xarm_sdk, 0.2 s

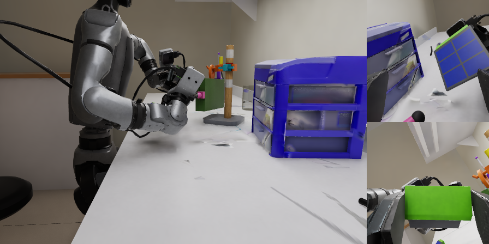R 197 -34 180, 27 76 59, 88 6 -48, 54. L 204 66 181, 28 -95 15, -93 -31 -19, 74. Camera 85 -795 208, 14 97 -21, 99 -14 0
right.set_servo_cartesian([197.2, -34.5, 179.9, -39.0, -40.7, -58.0])
right.set_gripper_position(571)
left.set_servo_cartesian([204.1, 66.0, 180.7, -52.5, -75.9, 160.1])
left.set_gripper_position(792)

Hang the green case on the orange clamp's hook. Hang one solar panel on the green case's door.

right.set_servo_cartesian([197.4, -34.3, 179.9, -39.0, -40.7, -58.0])
right.set_gripper_position(134)
left.set_servo_cartesian([198.3, 52.6, 186.4, 0.5, -77.5, 105.4])
left.set_gripper_position(802)
